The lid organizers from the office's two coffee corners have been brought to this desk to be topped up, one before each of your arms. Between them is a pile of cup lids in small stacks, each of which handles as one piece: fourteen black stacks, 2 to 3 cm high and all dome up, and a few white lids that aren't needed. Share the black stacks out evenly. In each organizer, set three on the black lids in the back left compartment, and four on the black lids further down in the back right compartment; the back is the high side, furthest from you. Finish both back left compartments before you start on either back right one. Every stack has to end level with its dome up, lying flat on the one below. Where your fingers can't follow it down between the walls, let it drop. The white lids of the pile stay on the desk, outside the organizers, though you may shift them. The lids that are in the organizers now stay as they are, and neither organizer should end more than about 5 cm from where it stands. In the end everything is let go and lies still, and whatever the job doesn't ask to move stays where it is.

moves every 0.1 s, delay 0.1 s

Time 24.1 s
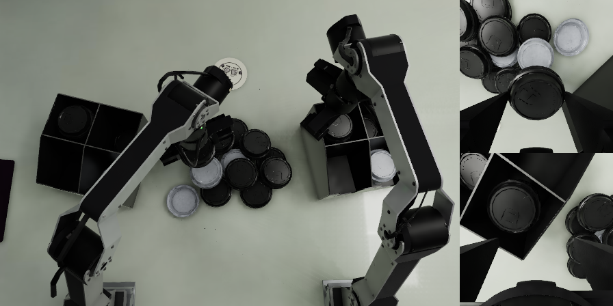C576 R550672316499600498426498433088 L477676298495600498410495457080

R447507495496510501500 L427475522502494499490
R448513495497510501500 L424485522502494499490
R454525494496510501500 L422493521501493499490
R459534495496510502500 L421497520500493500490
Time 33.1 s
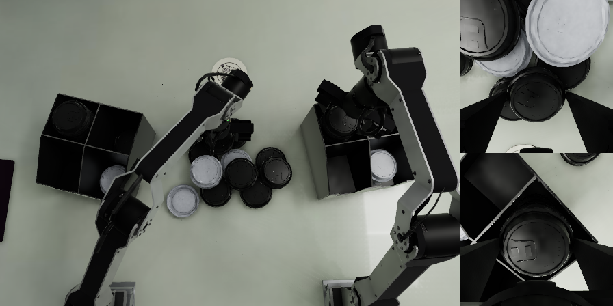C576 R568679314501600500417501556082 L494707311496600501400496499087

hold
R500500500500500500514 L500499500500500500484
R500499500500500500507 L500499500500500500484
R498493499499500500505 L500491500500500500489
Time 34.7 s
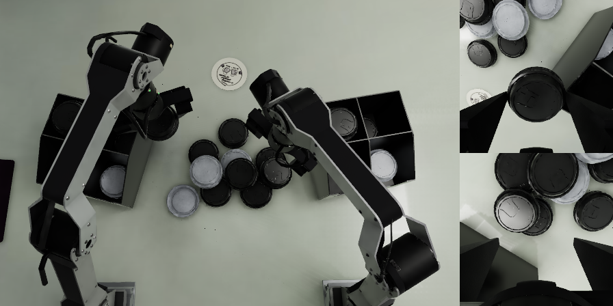C576 R527685295500600501428499570087 L457668309498600503408499462082

R460530479498499499500 L441488499501487500490
R469525483 L454495498498490501490
R475521486499500499500 L463501498496492501490
R483515489 L475505499497495501490
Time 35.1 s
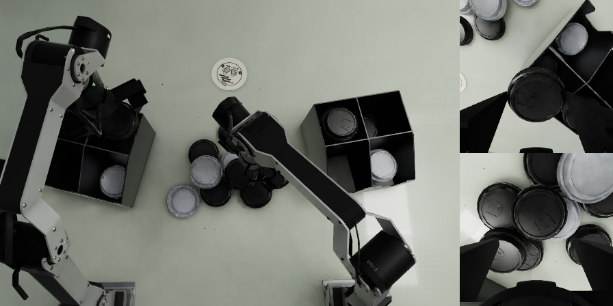C576 R515694289500600500429500570087 L440666308497600500414497450082

R488511492 L484507500499497501490
R494506495 L492504500
R497504497 L496501499
R498503498 L498499500
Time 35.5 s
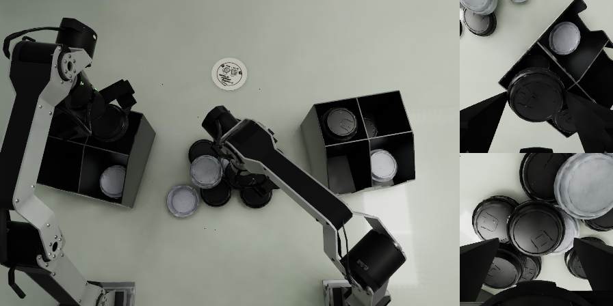C576 R513696288501600500429500570087 L437668308497600499415497448082

R498502498
R498502498
R498502498
R498501498
hold
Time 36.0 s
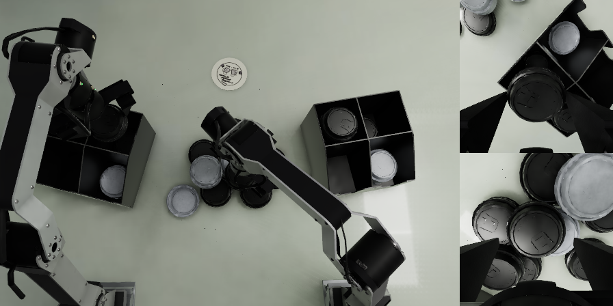C576 R513697287501600500429501570087 L436667308496600499415497448082

hold
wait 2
R500505500 L500509500
R500510500 L500518500
R501515500 L500527498
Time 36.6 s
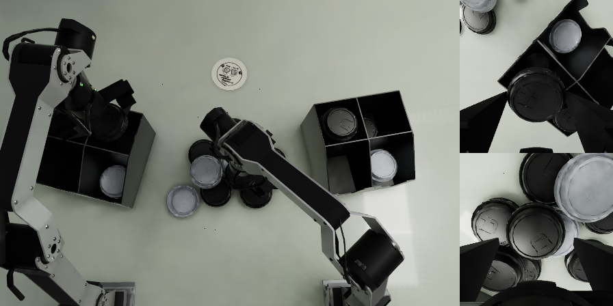C576 R512698288501600500429500570087 L436670308496600501415497448082

R501517499 L500530497
R501516499 L499528496
R501514499 L499525496
R501511499 L500518497
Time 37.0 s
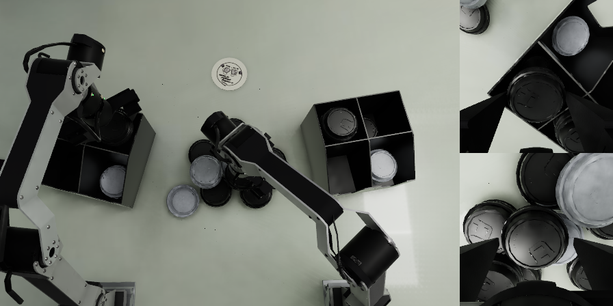C576 R512704287501600500429501570087 L436680308496600500415497448082

R501508500 L500512498
R501504500 L500506499
L500503499
hold
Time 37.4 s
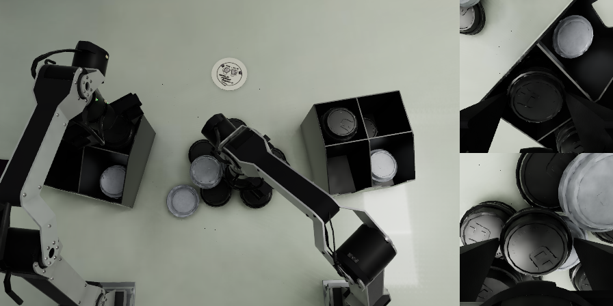C576 R512705287501600500429501570087 L436683308496600500415497448082

hold
hold
R500500500500500501484 L500500499499500500514
R500499500500500500484 L500500499499500500506
R500492500500500500490 L500495500500500500505
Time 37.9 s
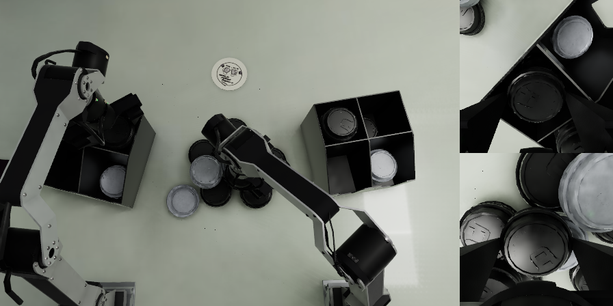C576 R513706287501600499429501570082 L436683308496600499415496448086

R500484500499500500491 L500490499
R503471502500500501491 L501480500
R504459504 L502473501
R518452510502498501490 L512469498501503499500
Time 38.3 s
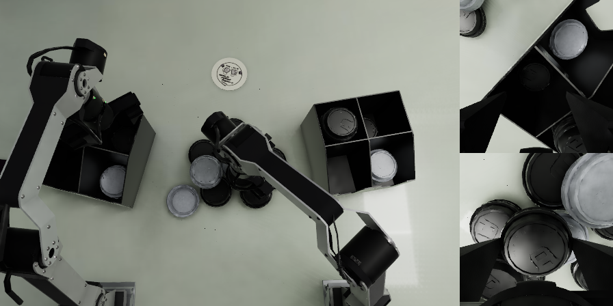C576 R514698286503600498428503570082 L436678307496600498415496448087

R532450515502498501490 L521470494501505499500
R546451520501499502490 L535484488501509500500
R554452523501499502490 L546496484501511500500
R559454525502500501490 L552505480500514500500
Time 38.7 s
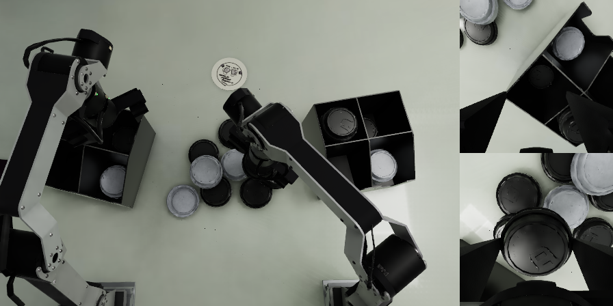C576 R528681292502600498423503564082 L445671304496600500411497455087

R561456524502501501490 L552509479500515500500
R565469525502500501490 L550514479500515500500
R569481526501500501490 L548517479500515500500
R573492525500501501490 L544525479499515500500
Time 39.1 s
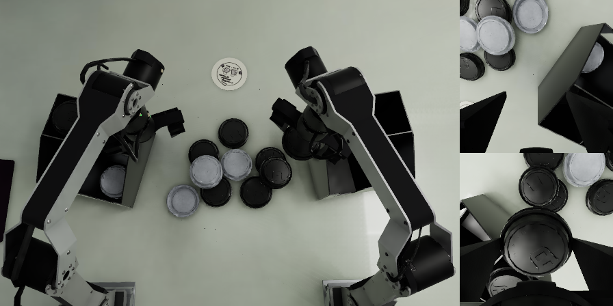C576 R553669303501600500419501558082 L464677298497600501404497473087

R575498525500501501490 L541530480499515500500
R572501523 L537532481499514500500
R569501522499502500490 L535532482499513501500
R560501519 L531529484499511501500
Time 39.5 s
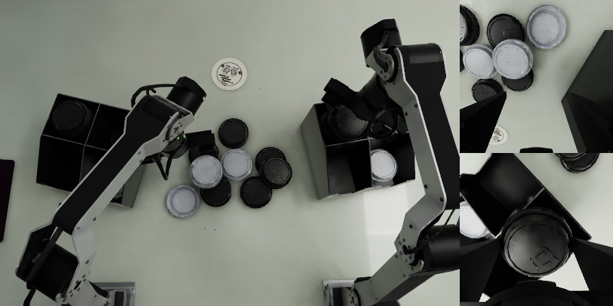C576 R574668312501600500417501556082 L476687294497600502401497487087

R554503517499502500490 L528526485498510501500
R542506513 L521521488498508501500
R533509510500501501490 L517517490499506500500
R521509505 L512512493499503500500
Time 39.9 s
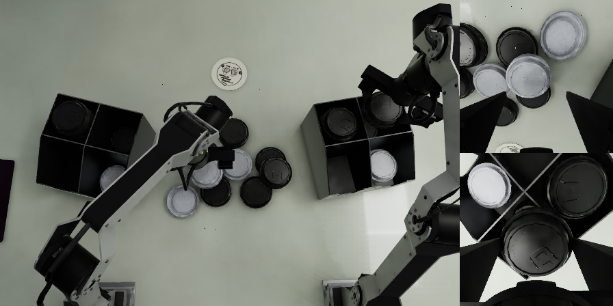C576 R590670318501600500417501556082 L484694290497600502400497497087

R514507503 L509508494
R507504503 L505504496
R503501502 L503502498
L502501499
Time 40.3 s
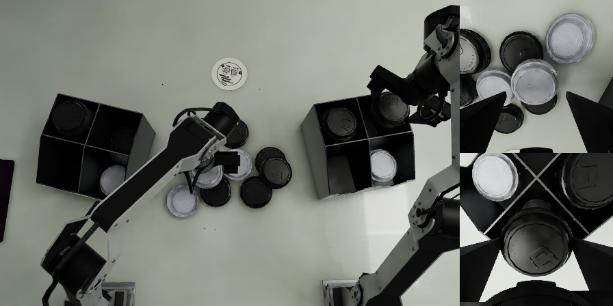C576 R593672318501600499418501557082 L486696289496600501400496499087

L502501499
L502501499
L502501499
L502500499
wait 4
R500511500 L500507500
R500521500 L500515500
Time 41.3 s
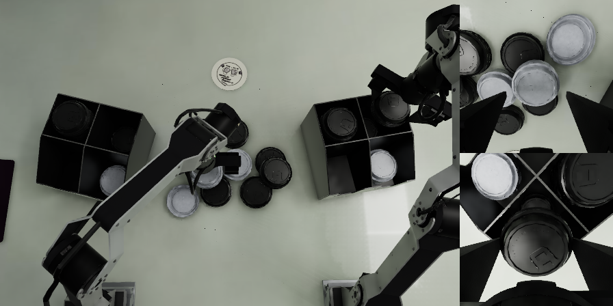C576 R594674319501600501418500557082 L486698289497600502400497498087

R499528497 L499520500
R499528496 L498521498
R499520496 L499516498
R499514497 L499512499
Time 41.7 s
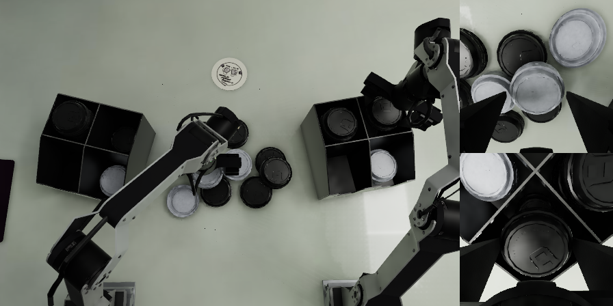C576 R594683319501600499418501557082 L486704289497600501400497498087

R499506498 L499506500
R499502499 L499503499
hold
hold
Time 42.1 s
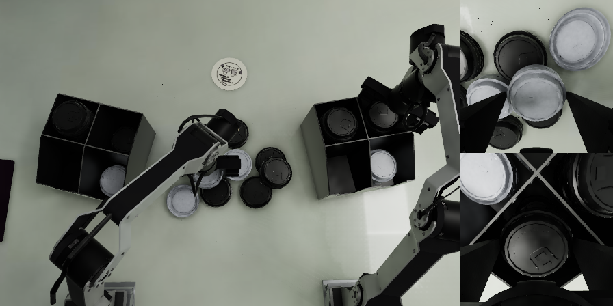C576 R594685319501600499418501557082 L486705289496600501400496498087

hold
hold
hold
hold
hold
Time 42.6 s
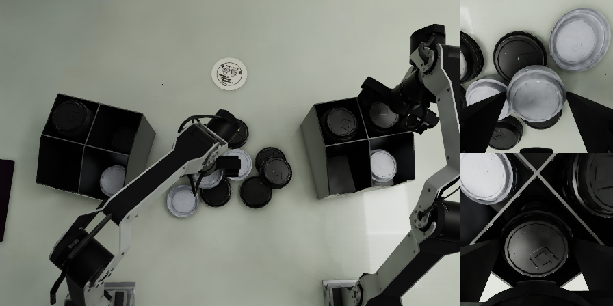C576 R594684319501600500418501557082 L486705289496600501400496498087

hold
R500500500500500500514 L500500501500501500484
R500499500500500500507 L500499501500501500484
R500492500500500500506 L500495501501500500490
R500484500 L500492501500500500490
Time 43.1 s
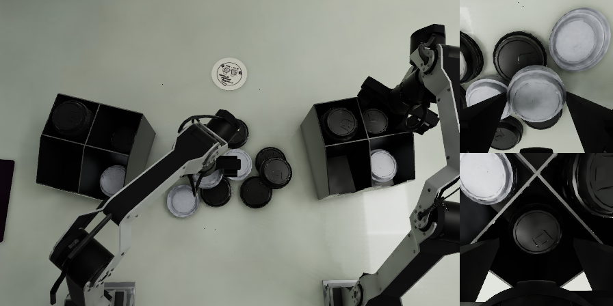C576 R593684318501600499418501557087 L486705289496600501400496499082

R496471499 L500484503500500500490
R492462498 L500478505
R472469489500499501500 L500477516
R452479481 L498479525
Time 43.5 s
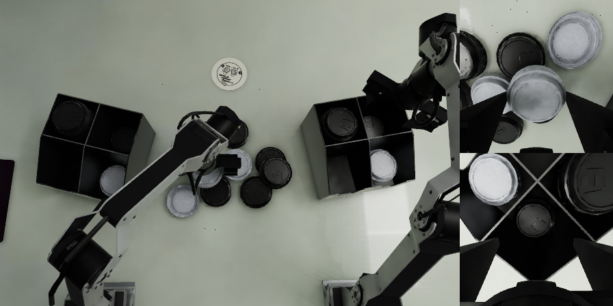C576 R591673317500600500418500558088 L486699290496600500400496500082

R435490471499496502500 L496487536
R428495468498494502500 L493496539
R427497467499494502500 L492503542
R426498467499494503500 L492505542
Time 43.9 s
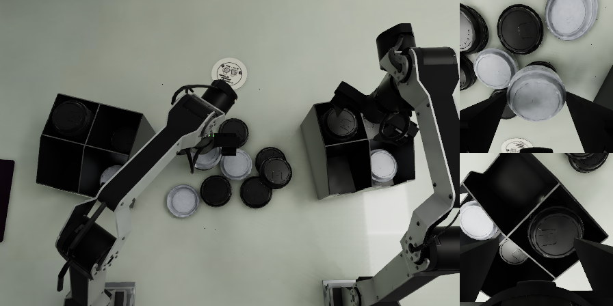C576 R567671305498600497418500557088 L485695303497600502400497500082

R427501467499494503500 L492507542
R428505467499494502500 L492508542
R441524472499493502500 L492511539
R453541477499493502500 L492514537
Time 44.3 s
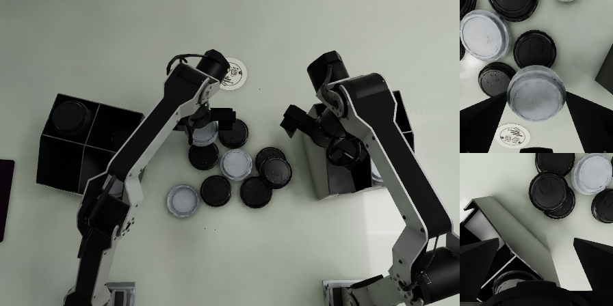C576 R542674294493600497415496553088 L483695317497600502400497500082

R473550483498496501500 L493520528
R487551488497497500500 L495525521
R495543492497498500500 L496524512
R499536494497499500500 L497521506
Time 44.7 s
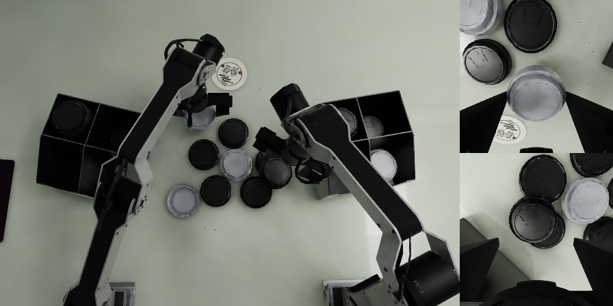C576 R535691291491600496414494550088 L481702326497600501400497499082

R500524496 L497514503
R500516497 L498508502
R500508498 L498504501
R500504499 L498502501
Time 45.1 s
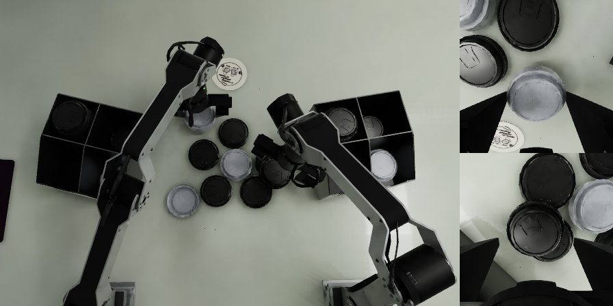C576 R535698290491599495414495550088 L481705326497600501400497499082

R500502499 L498501500
L498501501
hold
hold
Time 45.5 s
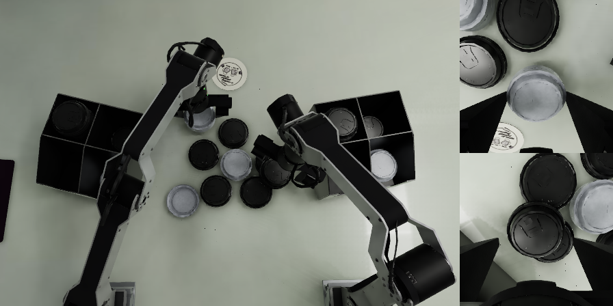C576 R535698290492599494414495550088 L481706326496600501400496499082

hold
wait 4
R499507499 L500504499
R498514499 L500508499
R498519497 L500511499
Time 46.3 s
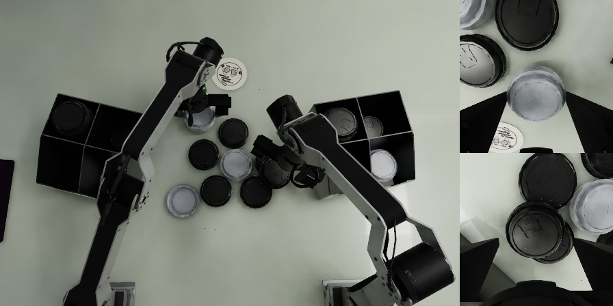C576 R535700290491599495413495550088 L481707327497600501400497499082

R498520497 L500512499
R499515497 L500509499
R499511498 L500507499
R500505499 L500504500
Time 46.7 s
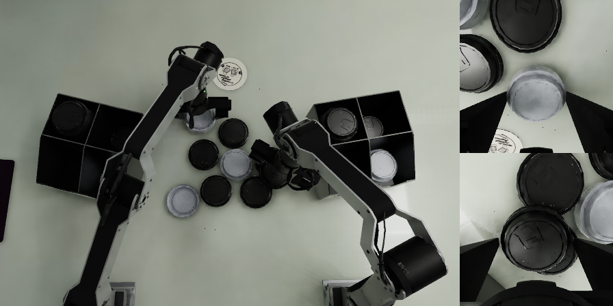C576 R534706290491599494413495549088 L481710327496600501400496499082

R500502499
hold
hold
hold
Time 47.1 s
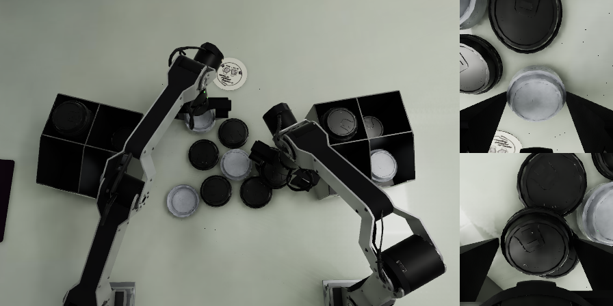C576 R534707289492599494413496549088 L481711327496600501400496499082

hold
R499499501500500500484 L500500500500500500514
R499499501500500500484 L500499500500500500507
R500492500500500500489 L500497500500500500505
R500486500500500500490 L500495499
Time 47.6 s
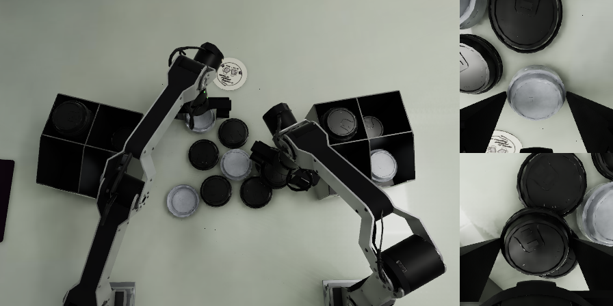C576 R535706289492599494413496549082 L481711327496600501400497499087

R500472501501500500490 L500491499
R499461502 L501486499
R501449504502501499490 L503481500
R504441506503501499490 L505479499501499499500
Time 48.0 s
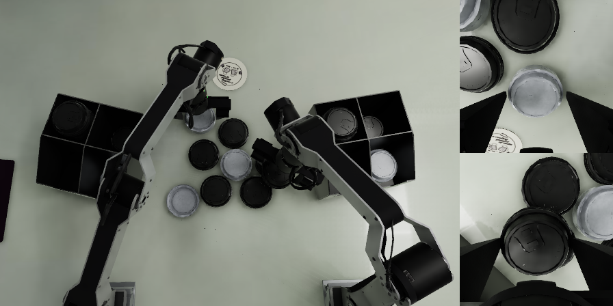C576 R535692288493599492413498550082 L480706326496600500400496499087

R510435510504502499490 L510480497
R517433513504502499490 L514482494501498499500
R535447521504502499490 L522487491
R550462528504503498490 L525493489501499499500
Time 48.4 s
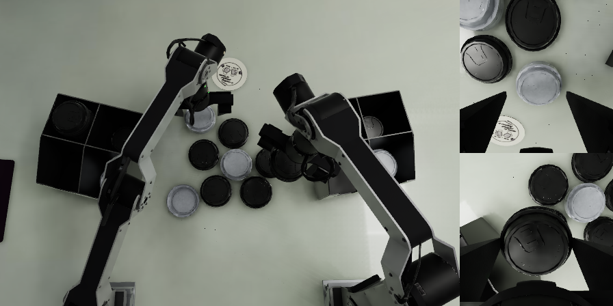C576 R540672291494600495413497549082 L484700325497600502400497496087

R563481531502506497490 L527497487
R567494532501506497490 L526499486500499500500
R569501531500506497490 L526500486
R570502530500506497490 L526501487501499500500
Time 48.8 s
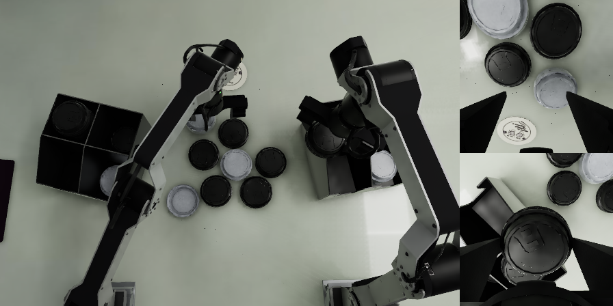C576 R561667303497600498414498551082 L492699322498600503400498493087

R567501528500505498490 L525503488
R564501526500505498490 L524505488500500499500
R557504523500505498490 L519508490
R551507520500504498490 L515510492500499500500
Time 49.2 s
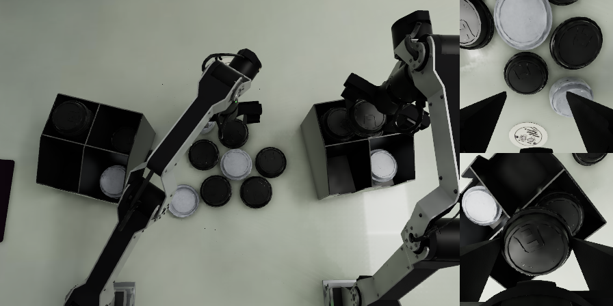C576 R582667314499600500416499554082 L500701319498600504400499491087

R538514514499503499490 L511509493
R527518509 L508509494
R516517504 L505507495
R510512502 L503504497
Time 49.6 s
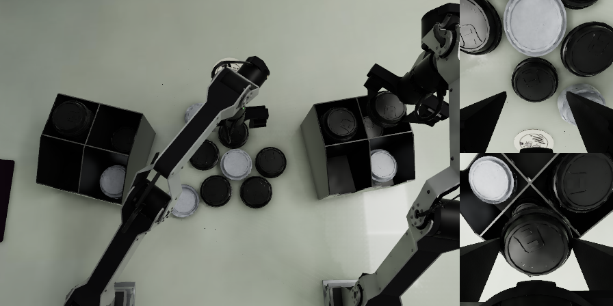C576 R592672319500600500417500556082 L503705317498600503400498491087

R506506499 L503500498
R504503499 L502499499
R504501499 L502499498
R504500499 L502499499
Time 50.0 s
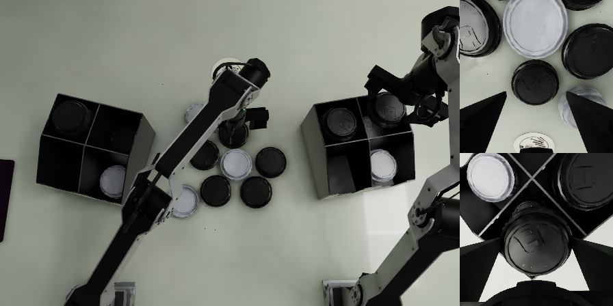C576 R592673319500600499417500556082 L503705317498600503400498491087

R504500499 L502499499
R504500499 L502499499
R503500500
R502500500
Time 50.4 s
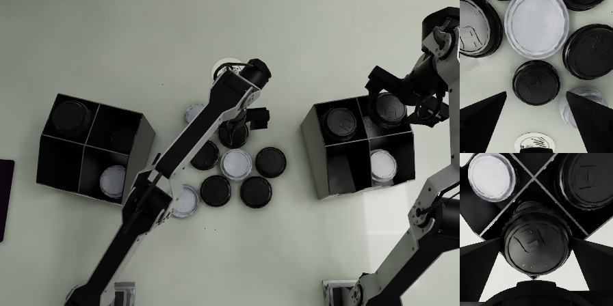C576 R593673319500600499418500557082 L503705317498600503400499490087

hold
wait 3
L500499500500490500500
L500498500500479499500
L500499500500471499500
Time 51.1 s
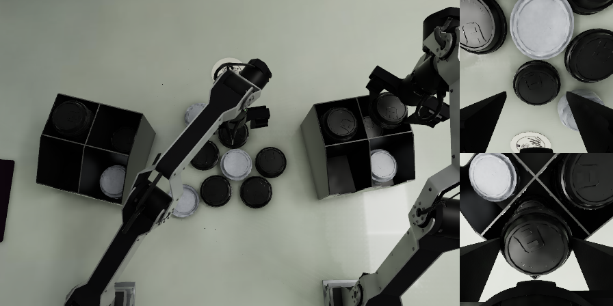C576 R593673318500600499418501557082 L503704317498600503403499475087

L500500500500466499500
L500501500500476499500
L500501500500487500500
L500500500500494500500
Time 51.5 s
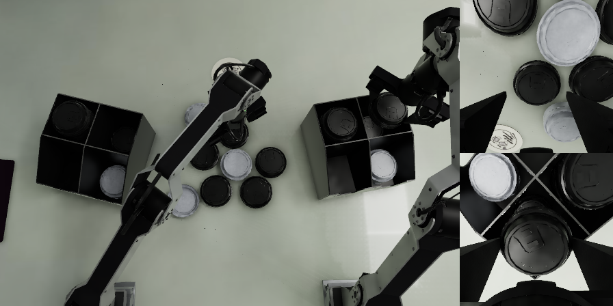C576 R593673318500600499417501557082 L504704316499600502418500443087

hold
hold
hold
R500509500 L500508500498500501500
R500518500 L499516500497500502500
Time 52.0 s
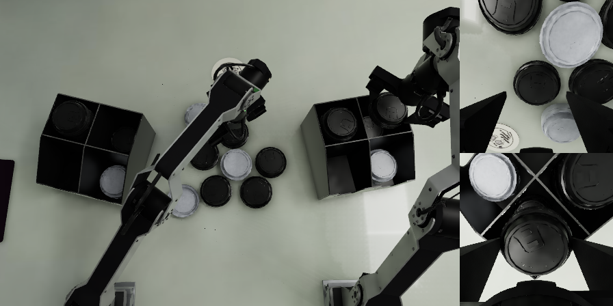C576 R593674319500600500417500557082 L504704316498600502419500442087

R500524498 L499522500497500502500
R499524497 L499524499
R499518497 L499518500
R500513498 L499513500
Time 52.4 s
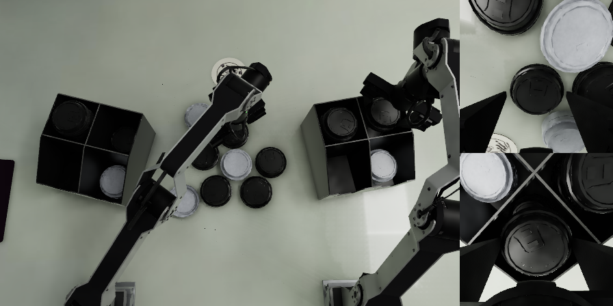C576 R593683319500600499417501556082 L504711317497600500419497442087

R500506499 L499507500
L499504500
L499502500
hold
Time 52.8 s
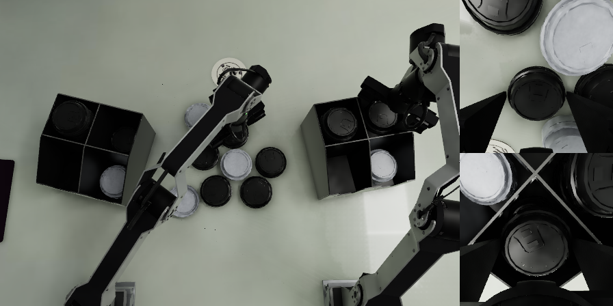C576 R593684319500600499417501556082 L504713316497600499419497442087

hold
hold
hold
R500500500500500500514 L500500500500500500484
